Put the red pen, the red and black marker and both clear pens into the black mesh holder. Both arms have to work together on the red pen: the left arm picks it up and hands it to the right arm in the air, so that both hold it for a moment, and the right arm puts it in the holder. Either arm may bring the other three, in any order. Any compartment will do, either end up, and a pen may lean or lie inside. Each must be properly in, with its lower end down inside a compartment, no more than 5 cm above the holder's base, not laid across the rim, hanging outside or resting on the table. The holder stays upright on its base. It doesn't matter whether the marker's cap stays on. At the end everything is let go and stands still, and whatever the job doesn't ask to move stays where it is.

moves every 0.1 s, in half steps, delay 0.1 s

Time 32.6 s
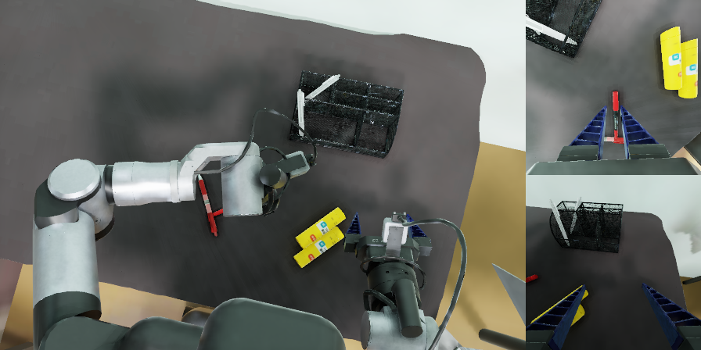C581 R557799277505560579600499494104e543752158 L496807291517598507537501407028e423729278

L495506491497500503500
L495504496
hold
hold
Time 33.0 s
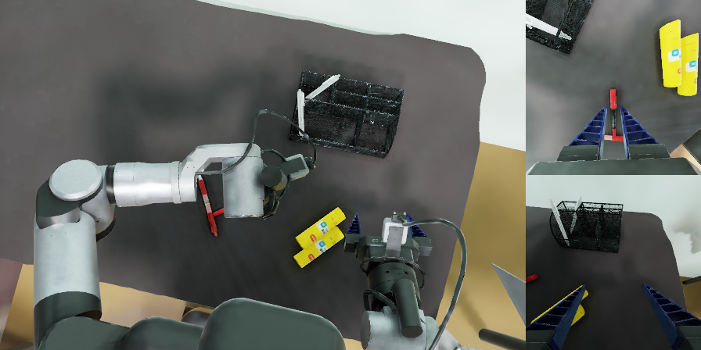C581 R557799277505560579600499494104e543752158 L495808290516599506537500407028e423729278

hold
L502510501
L502520501
L502536501
L504546501
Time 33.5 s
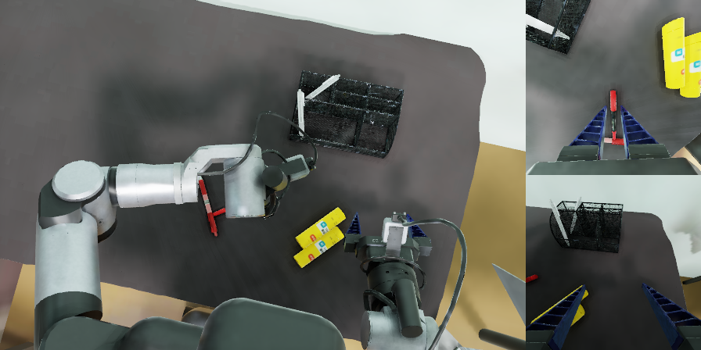C581 R557799277505560579600499494104e543752158 L496812291516599506537500407028e424731277

L500542500
L500534500
L499522502
L500514500
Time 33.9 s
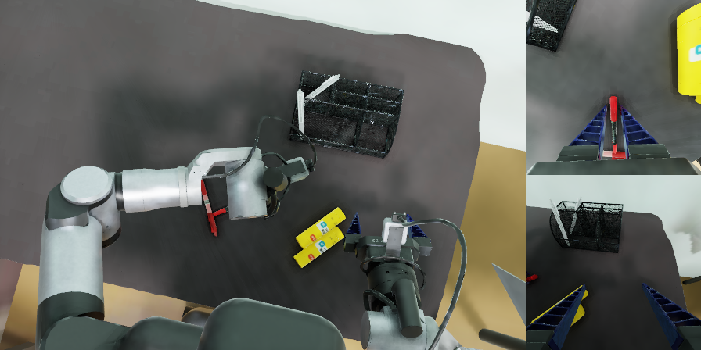C581 R557799277505560579600499494104e543752158 L496819290516599506537500407028e425733276

L500506500501500498473
L501504498501500498473
L500502500500500500486
L500500500500500500490
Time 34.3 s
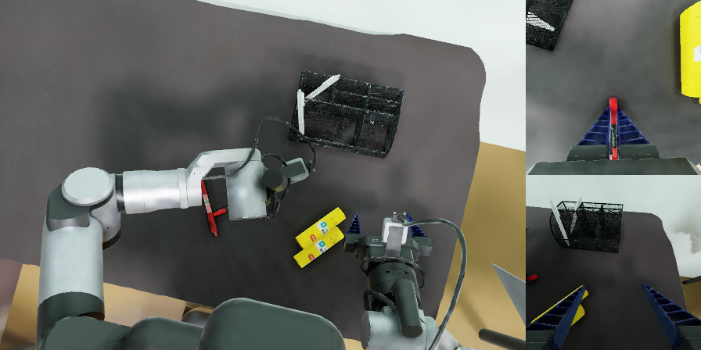C581 R557799277505560579600499494104e543752158 L496820291516598506537500407012e425733275

L500500500500500500490
L500500500500500500490
L510482508501500498490
L519462516502498494490
L532450528505498493490
L536454529505498493490
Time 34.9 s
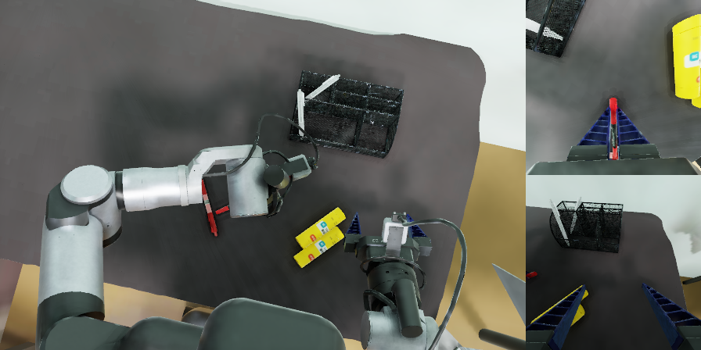C581 R557799277505560579600499494104e543752158 L498816292518598507538500407012e426732276

L525472519
L508490507
hold
hold
